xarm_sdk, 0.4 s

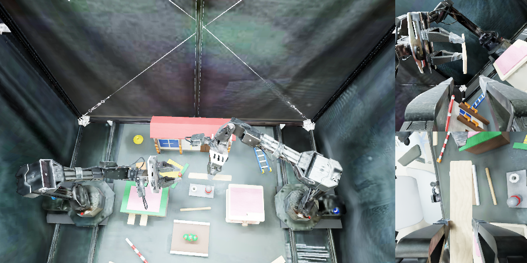R 62 -56 294, -56 31 -77, 76 -17 -62, 25. L 68 64 267, -8 -99 15, -64 -6 -77, 34. Camera -216 4 1238, 43 -1 -90, 2 -100 2
right.set_servo_cartesian([62.3, -56.3, 294.0, -141.2, -8.1, 70.7])
right.set_gripper_position(330)
left.set_servo_cartesian([68.3, 63.5, 267.3, -79.1, -38.7, 168.2])
left.set_gripper_position(445)

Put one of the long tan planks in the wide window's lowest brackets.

right.set_servo_cartesian([62.0, -56.2, 294.0, -141.3, -8.0, 70.6])
right.set_gripper_position(184)
left.set_servo_cartesian([63.9, 34.1, 273.2, -78.6, -38.0, 167.9])
left.set_gripper_position(439)
